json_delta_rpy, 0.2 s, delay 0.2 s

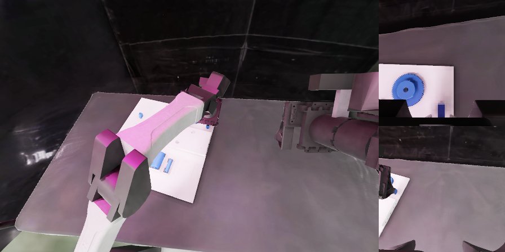R 330 -247 215, 73 1 -69, 1 -100 0, 74. L 490 -47 53, 55 -14 -82, -24 -97 1, 27. Camera 117 -6 566, 57 5 -82, 4 -100 -3

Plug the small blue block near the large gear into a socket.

{"left": {"position": {"x": 3.4, "y": -1.0, "z": -7.2}, "rotation": {"roll": 0.4, "pitch": -0.1, "yaw": 0.4}, "grip": 0.36}}
